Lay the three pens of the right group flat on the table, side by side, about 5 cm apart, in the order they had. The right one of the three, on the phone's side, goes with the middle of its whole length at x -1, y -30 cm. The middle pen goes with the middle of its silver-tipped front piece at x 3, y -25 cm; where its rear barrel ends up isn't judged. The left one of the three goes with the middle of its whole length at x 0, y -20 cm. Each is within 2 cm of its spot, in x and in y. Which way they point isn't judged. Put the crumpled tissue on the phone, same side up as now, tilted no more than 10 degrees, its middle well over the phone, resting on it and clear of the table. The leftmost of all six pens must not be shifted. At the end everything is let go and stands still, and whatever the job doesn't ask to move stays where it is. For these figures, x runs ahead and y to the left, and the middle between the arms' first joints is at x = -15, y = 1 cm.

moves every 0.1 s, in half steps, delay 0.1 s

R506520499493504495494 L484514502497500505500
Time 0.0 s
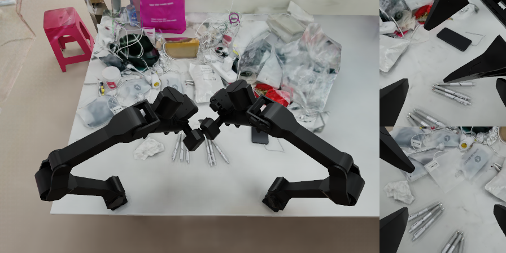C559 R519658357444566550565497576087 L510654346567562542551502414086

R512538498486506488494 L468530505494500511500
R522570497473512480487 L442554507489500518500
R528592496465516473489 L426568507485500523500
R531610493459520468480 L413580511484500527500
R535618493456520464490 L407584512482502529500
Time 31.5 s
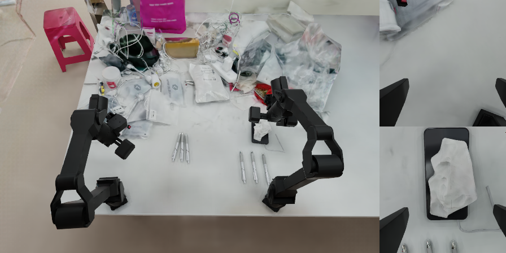C559 R587701374502598520599500488086 L435695343511598516581500442086

R500490498
hold
hold
hold
hold
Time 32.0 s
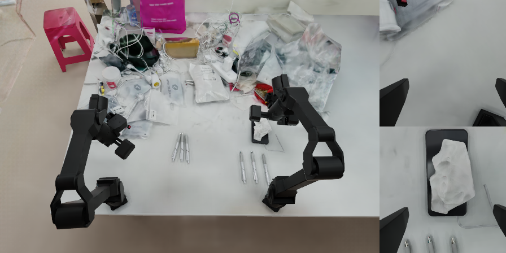C559 R587700373502598520599500488086 L435695343511598516581500442086

hold
hold
hold
hold
hold
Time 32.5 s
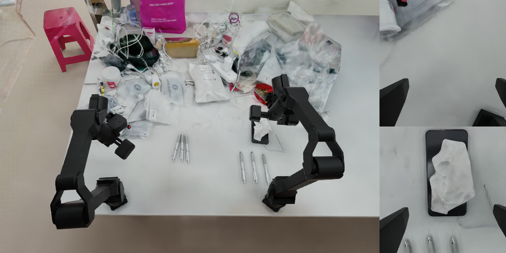C559 R587700373502598520599500488086 L435695343511598516581500442086

hold
hold
hold
hold
hold
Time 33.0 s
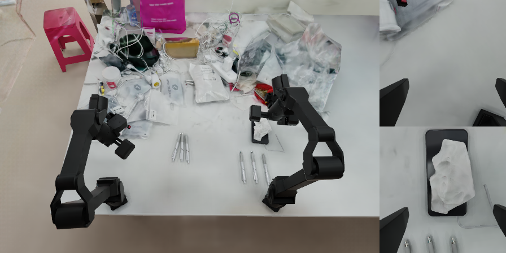C559 R587700373502598520599500488086 L435695343511598516581500442086

done
